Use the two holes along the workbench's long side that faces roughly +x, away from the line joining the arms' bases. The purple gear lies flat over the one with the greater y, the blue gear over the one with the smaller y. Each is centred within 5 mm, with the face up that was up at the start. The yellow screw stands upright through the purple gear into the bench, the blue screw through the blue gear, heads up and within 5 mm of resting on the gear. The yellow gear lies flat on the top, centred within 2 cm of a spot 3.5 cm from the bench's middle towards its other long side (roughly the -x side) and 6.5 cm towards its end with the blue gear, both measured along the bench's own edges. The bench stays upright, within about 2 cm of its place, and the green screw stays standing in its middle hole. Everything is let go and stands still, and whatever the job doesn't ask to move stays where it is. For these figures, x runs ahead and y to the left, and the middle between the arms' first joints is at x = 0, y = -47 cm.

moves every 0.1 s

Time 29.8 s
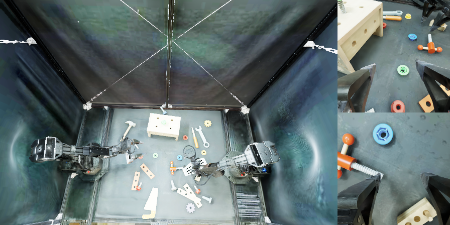C565 R540808304477591535588504547060 L469784323591537520524492403059

L498495514504498506500
L497490529508496513500
L499487527507496510500
L499483529506497511500
L499480533507499513500
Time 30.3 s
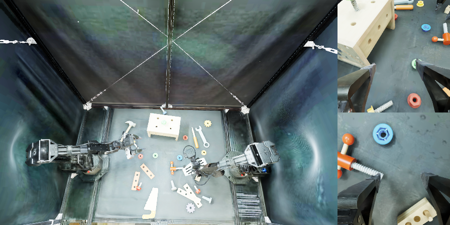C565 R540808304477591535588504547060 L467782332582551526527505404059

L499480531506498511500
L498480533506500512500
L500478535506503514500
L500479533504502512500
L501482536502503511500
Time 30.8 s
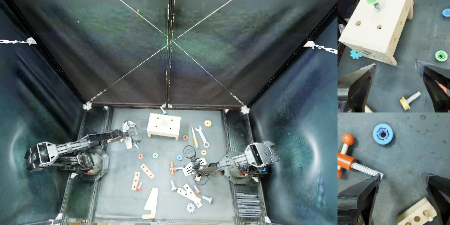C565 R540808304477591535588504547060 L465776345570565529522519404059

L502485539502506512500
L501486539502505511500
L501489539501506511500
L501491542501509512500
L501493539501508510500
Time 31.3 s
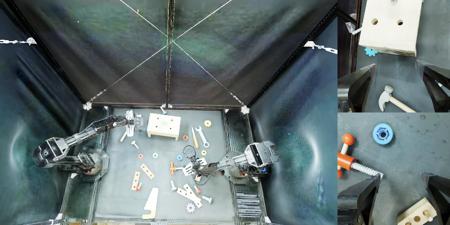C565 R540808304478591535588504546060 L464774359559577523507524403059

L500497540500509510500
L500499540500512512500
L500498532500509508500
L500500530499511508500
L501502531498515509500
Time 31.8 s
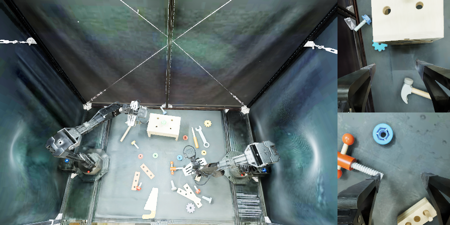C565 R540808304478591535588504546060 L463777374546588511483521404059

L502505532497517510500
L503506531498518509500
L505508526498520509500
L507509523497520508500
L509510521497520507500
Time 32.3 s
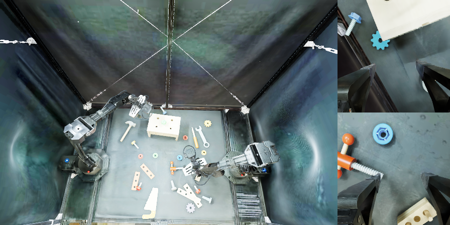C565 R540808304478591535588504546060 L465785384531595494452510413059

L511512519498521506500
L512512516499520505500
L512510513500517504500
L512507510500514503500
L510499507501509501500
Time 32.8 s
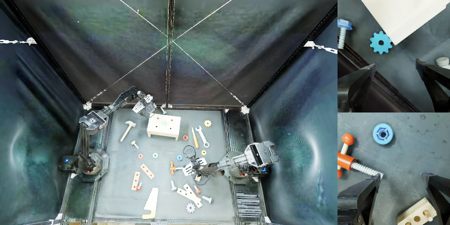C565 R540808304478591535588504546060 L469794390519597483431501428059

L509497504501508500500
L508496504501508500500
L508498504501508500500
L508497504502507499500
L508496503502507499500
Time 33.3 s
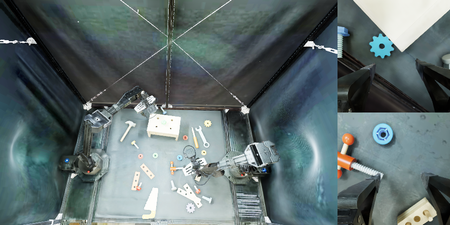C565 R540808304478591535588504546060 L471797391514597481424498435059

L508495504502507499500
L508495503501507499500
L507493503501505499500
L504491503501502499500
L504489503502501498500
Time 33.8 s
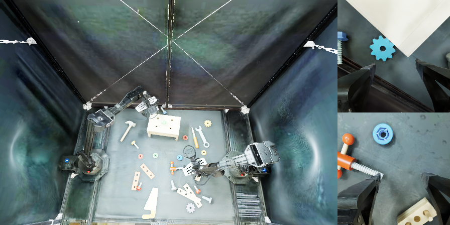C565 R540808304478591535588504546060 L472799391511597479420496440059

L504488503502501497500
L504488503502501497500
L504488502502501498500
L504489502
L504488502
L504488502502501497500
L504488502502501497500
L504488502502500497500
L504488501
L504488501
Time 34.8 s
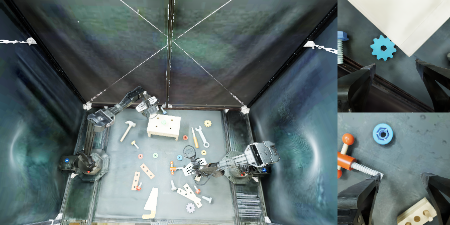C565 R540808304478591535588504546060 L472800391512597480420497440059

L503488501
L503488500
L503488500
L503488500
L503488500
L503487500
L503488500
L503488500
L503488500
L503488500
L503487500
L503488500
L505491500
L507493500500501498500
L507496500
L509497501
L508500501
L509499502500501498500
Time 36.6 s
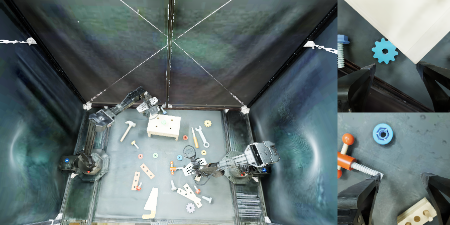C565 R540808304478591535588504546060 L474801391511597479420497441059

L509500501
L508498502
L509498502
L510498502501501497500
L510499502501501497500
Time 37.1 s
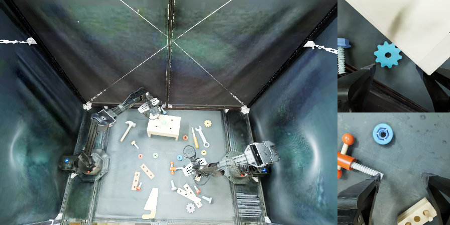C565 R540808304478591535588504546060 L476804391512597478419496441059

L510498502501501497500
L510499502501502497500
L509497502501502497500
L508497502501501497500
L507499502
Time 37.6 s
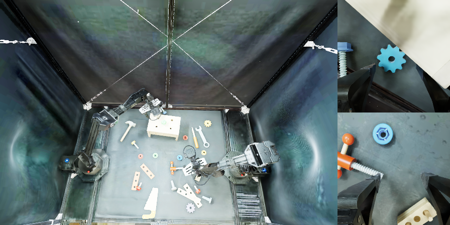C565 R540808304478591535588504546060 L478806391513597477419497441059

L506500502
L506501501
L505501500
L504502500
L502503500
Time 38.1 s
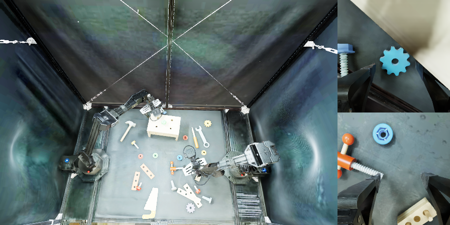C565 R540808304478591535588504546060 L479809391514597478419499441059

L502504499
L501505499
L501504499
L501503499
L501503499
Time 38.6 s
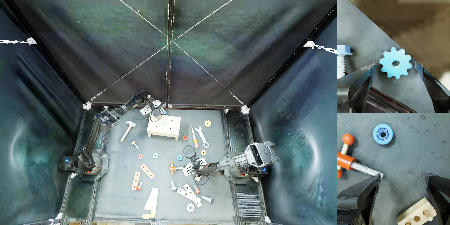C565 R540808304478591535588504546060 L479812391514597479419499441059

L501503498
L501502499
L501500500
L501500499
L501498499
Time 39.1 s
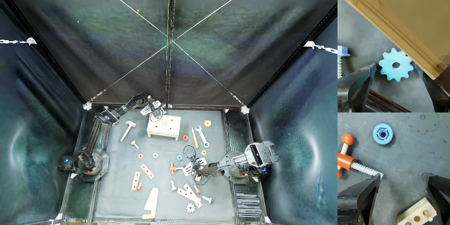C565 R540808304478591535588504546060 L479814391514597479419499441059

L501498499
L501496499
L501496499
L501496499
L502496499
L501496500
L501496499
L501496499
L502496500
L501496499
L501496499
L501496499
L502496499
L501495500
L501496499
L501496500
L502496500
L501496500
L501496500
L501496500
L501496500
L502496500
L501496500
L501496500
L501496500500501500481
L501496500500501500480
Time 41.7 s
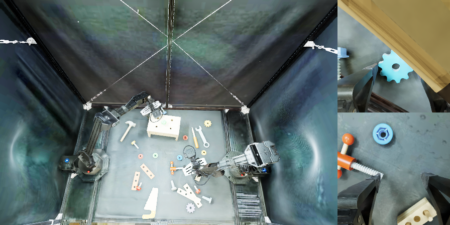C565 R540808304478591535588504546060 L479814391514596478419498442053

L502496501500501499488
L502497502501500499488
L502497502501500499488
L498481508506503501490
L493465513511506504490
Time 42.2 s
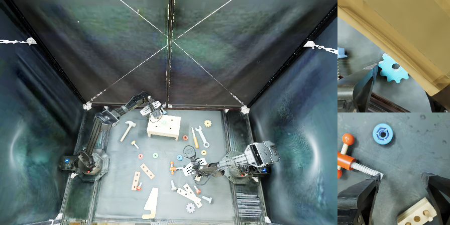C565 R540808304478591535588504547060 L478813391511597479417498444053

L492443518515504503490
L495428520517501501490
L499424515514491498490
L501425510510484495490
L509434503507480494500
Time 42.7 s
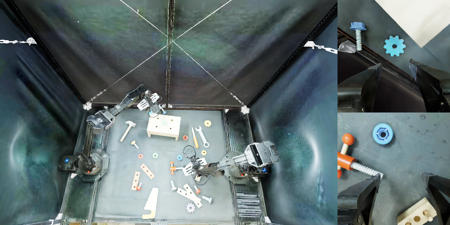C565 R540808304478591535588504546060 L475788396511599496423506436041

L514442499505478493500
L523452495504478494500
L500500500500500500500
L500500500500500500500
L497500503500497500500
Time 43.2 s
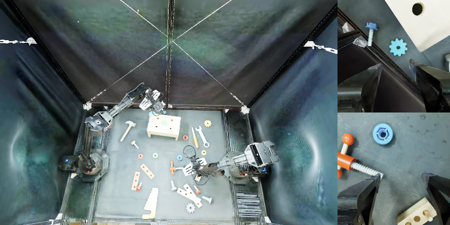C565 R540808304478591535588504547060 L479780393514599499433508426040

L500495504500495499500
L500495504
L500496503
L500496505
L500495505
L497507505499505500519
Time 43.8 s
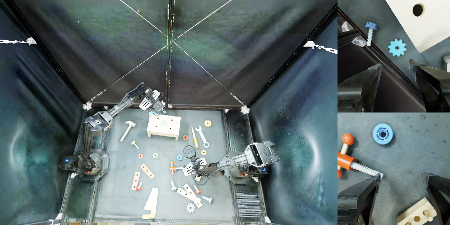C565 R540808304478591535588504547060 L479780393514599498435508425040

L495519506497513501519
L493527507496518502511
L492528508496518501500
L493527508496517501500
L494527506497515501500
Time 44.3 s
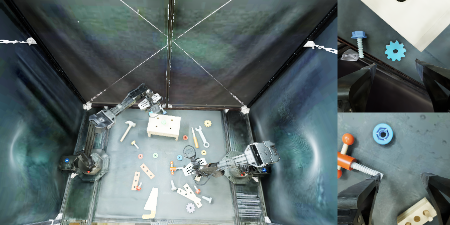C565 R540808304478591535588504547060 L477791394510599489417503445058

L496521505498512501500
L498517505499508500500
L497515505499505500500
L497513505499503500500
L496512504
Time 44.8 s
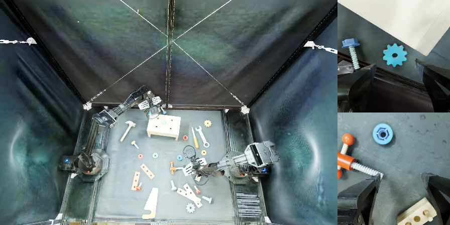C565 R540808304478591535588504546060 L477799395507599486410500457058

L496511504499501501500
L497510503499502500500
L496510503
L496509503499502500500
L496508503
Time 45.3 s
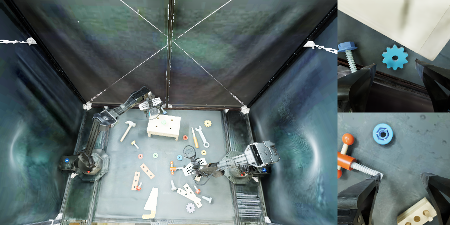C565 R540808304478591535588504546060 L477802395507599484408500461058

L496505503
L496503503
L496502503
L497502503
L498501502
L498501502
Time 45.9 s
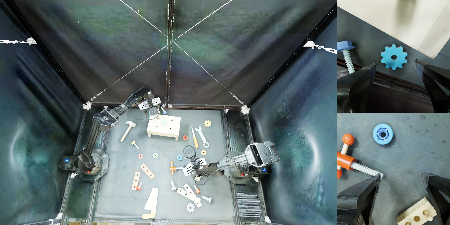C565 R540808304478591535588504546060 L476804395506598484408499461058

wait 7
L502502501
L503505502501501500500
L504506504502502500500
L503504504502502500500
L504504501
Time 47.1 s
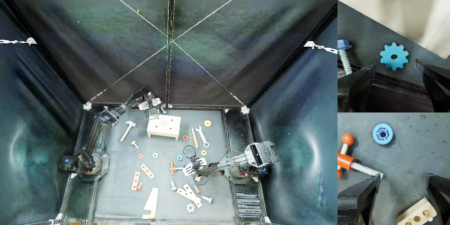C565 R540808304478591535588504546060 L476806396505599484407499462058

L503504500
L502507499
L502508498
L500510497
L501510496
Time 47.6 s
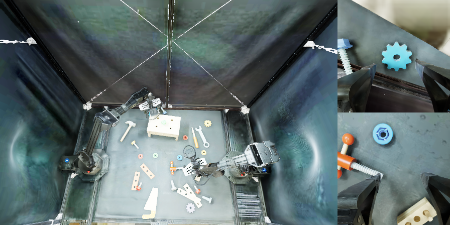C565 R540808304478591535588504546060 L477808397506599486407500462058

L501510495
L501509495
L500507496
L500508496
L500509496
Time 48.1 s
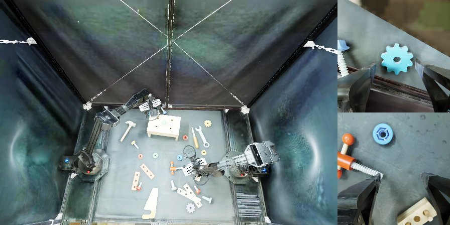C565 R540808304478591535588504546060 L477811397506599486407500462058

L500508496
L500506496
L500505496
L500504496
L500503496
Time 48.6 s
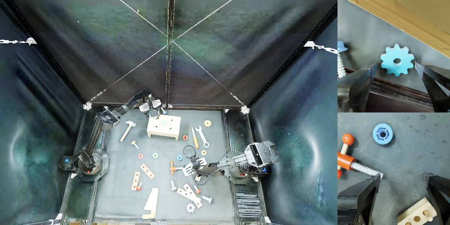C565 R540808304478591535588504547060 L476813397506599486407500462058

L501502495
L501502495
L500501497
L501501497
L500501497
L501500498
L501500498
L501501497
L501500498
L501501497
L501500498
L501501498
L501500498
L501500498
L501500498
L501500498
L501501498
L501500498
L501500498
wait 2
L501499499
hold
L501500499
L501501500
L501502499
L502502499
L501502499
hold
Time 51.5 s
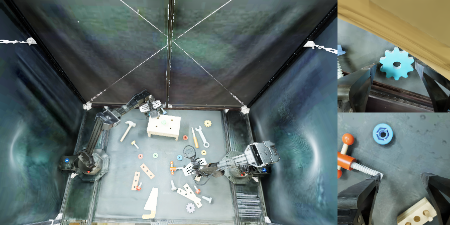C565 R540808304478591535588504547060 L477814396506599485407500463058

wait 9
L500500500500500500481
L501499500500500500481
L500500500500500500488
L501500500500500500488
L500500500500500500488
hold
hold
L500477501503500502490
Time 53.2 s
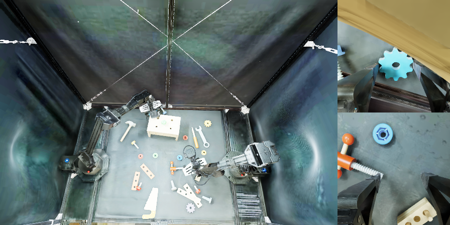C565 R540808304478591535588504547060 L476814396505599485407499463052

L500454502507499504490
L503434505512495502490
L507421509516492498490
L508425509515488494490
L508433508514484492490
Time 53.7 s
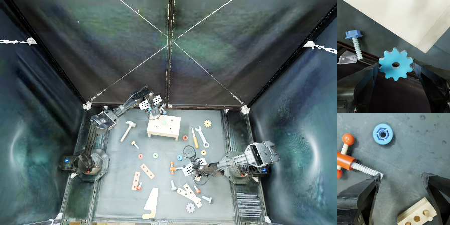C565 R540808304478591535588504547060 L477792396504600499412503453052

L510443505512482491490
L513451502510481491490
L516460498507480492490
L519465497505479492490
L522466497505479492490
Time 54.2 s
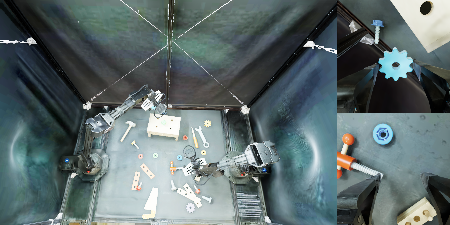C565 R540808304478591535588504547060 L482779395512599510432515429052

L523467496505478493490
L524470495504478494490
L525475494503479495490
L524483494501479496490
L524486493500478495490
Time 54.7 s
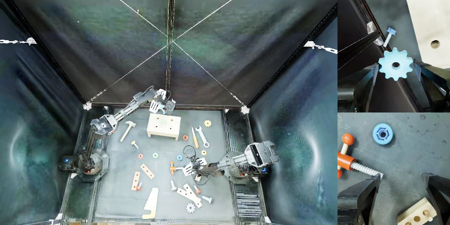C565 R540808304478591535588504547060 L492771390514598516461520410052

L524488493500478495490
L523489492500479494490
L523491491498479494490
L521491492497479493490
L520493492496479493490
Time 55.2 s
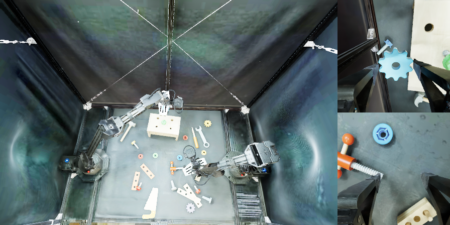C565 R540808304478591535588504547060 L501769385515598515493516402052

L519494492496480492490
L518496490495480492490
L517497489494480492490
L515500486493480494490
L514501484494481496490
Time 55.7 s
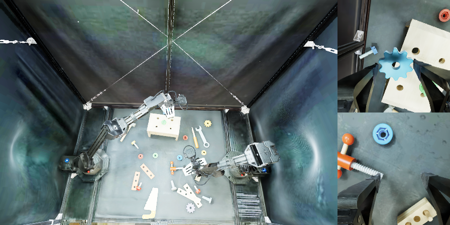C565 R540808304478591535588504547060 L508771379519598509525504403052

L510499488496487497490
L507499491499491499490
L505500493500492500490
L504501494500493500490
L504500495500494500490
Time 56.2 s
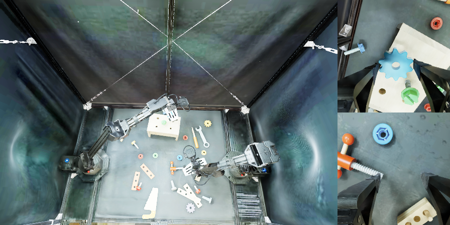C565 R540808304478591535588504547060 L510774373518598507537500407052

L503501496500494501490
L502501497501494501490
L503498497501495500490
L504497497501495499490
L502498499501496500490
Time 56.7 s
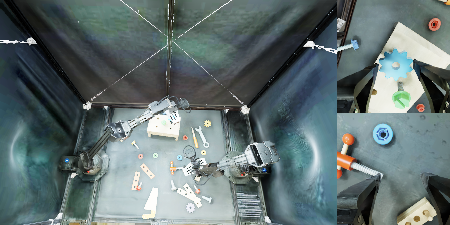C565 R540808304478591535588504547060 L511776370515599506543499410052

L501495502502498499490
L501494504
L501494504502499499490
L501494503
L501493504
L502492504502499498490
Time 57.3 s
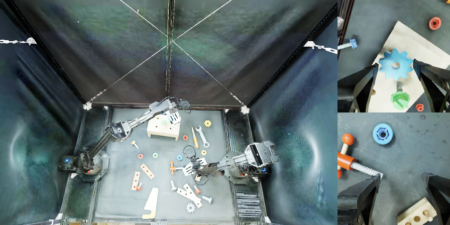C565 R540808304478591535588504547060 L511777370514599506544499410052

L502493503502499498490
L502493503502499498490
L501493504502499498490
L501493504502499498490
L501493504502499498490
L501493504502499498490
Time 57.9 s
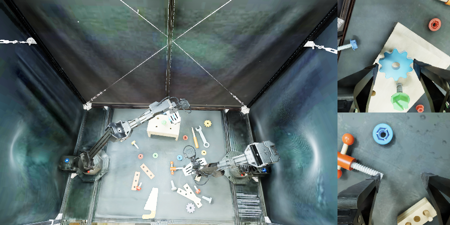C565 R540808304478591535588504547060 L511777370515599506544499410052

L500493503
L500493503
L500491503
L500490503
L500491503
L500490503
L500490503502499498490
L500491503
L500491503
L500490503502499498490
L500490503502499498490
L500490503502499498490
L500490502
L501489504502499498490
L500490503
L500490503502499498490
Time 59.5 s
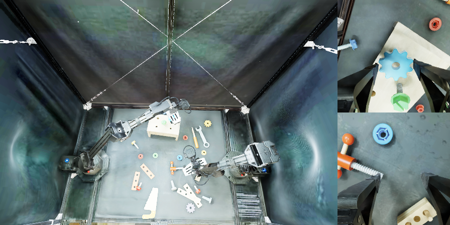C565 R540808304478591535588504547060 L511777370514599506544499410052

L501491503502499498490
L501491502
L500491503
L500491502
L500489502502499498490
L501488501502499497490
L501490501503499497490
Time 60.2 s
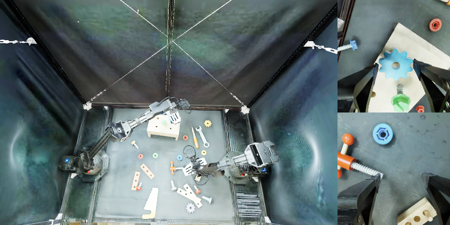C565 R540808304478591535588504547060 L511778370515599507544499410052

L501492501502499497490
L500493501502499498490
L500493502502499498490
L501493501502499498490
L500492502502499498490
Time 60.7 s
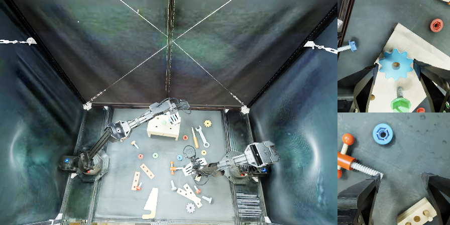C565 R540808304478591535588504547060 L511780370515599507544500410052

L500492502502499498490
L500492501502499498490
L500492501
L500490501502499498490
L500489502
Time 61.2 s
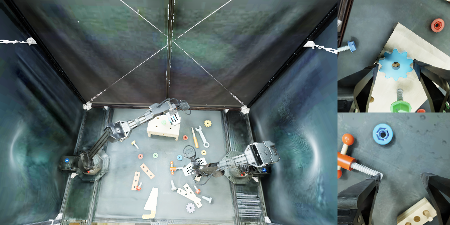C565 R540808304478591535588504546060 L511781370515599507544500410052

L500489502
L500489502
L500489502
L500488502501499498490
L500489502
L501489501
L502489501502499497490
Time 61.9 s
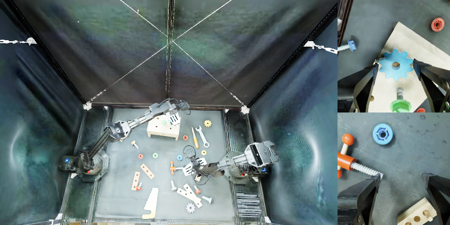C565 R540808304478591535588504546060 L511781370514599507544500410052

L502490502502499497490
L501490502
L500492502
L500493501
L500492501
L500492501
L500492501
L500492501
L500493501
L500493501
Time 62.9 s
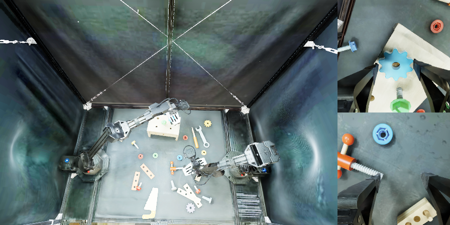C565 R540808304478591535588504546060 L511780370516598508544500410051

L500493501
L500494501
L500495501
L501496501
L500496501
L500496501
L500497500
L500498500
L500501500
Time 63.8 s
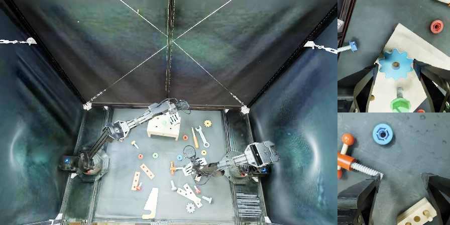C565 R540808304478591535588504546060 L511779370516598508544500410051

L500501500
L500501500
L500501500
hold
L500499500
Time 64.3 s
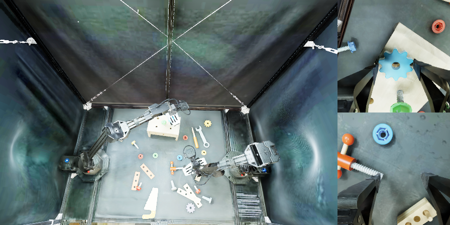C565 R540808304478591535588504546060 L511782370516598508544500410051

L500498500
L500497500
L500496500
L500495501
L500496500
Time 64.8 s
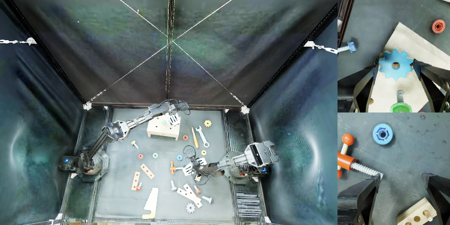C565 R540808304478591535588504546060 L511782370516598508545500410051

L501497500
L501497500
L500498501
L501498500
L500498501
L500497501
L501498500
L500498501
L501498500
L501498500
L500498501
L501498500
L500497501
L500498501
L500497501
L501498500
L500497501
L500498501
L500498501
L500498501
L501498500500500500514
L500497501500500500509
L501497501500500500507
